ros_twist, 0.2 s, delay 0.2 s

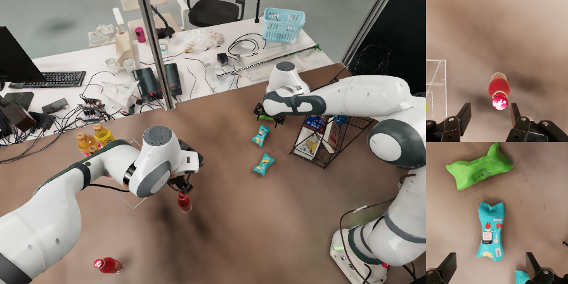R 615 -412 131, -1 1 -100, -73 -69 0, 88. L 388 77 233, -1 -2 -100, -85 -53 2, 56. Camera 52 55 1047, 50 -17 -85, -31 -95 0

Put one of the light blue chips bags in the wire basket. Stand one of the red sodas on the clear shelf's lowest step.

right_twist: {linear: {x: 0.001, y: 0.002, z: -0.016}, angular: {x: 0.00, y: 0.00, z: -0.02}}
right_gripper: {position: 0.088}
left_twist: {linear: {x: -0.002, y: -0.004, z: -0.026}, angular: {x: 0.02, y: 0.00, z: -0.02}}
left_gripper: {position: 0.056}
